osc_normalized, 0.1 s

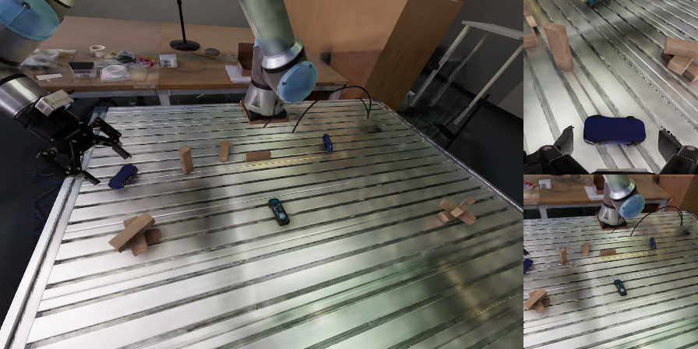R 274 -457 34, 35 57 -74, 85 -53 0, 88. Camera 688 -270 415, -64 29 -72, 29 95 12

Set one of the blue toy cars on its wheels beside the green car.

[0.009, 0.013, -0.015, 0.000, 0.000, 0.000, -1.00]
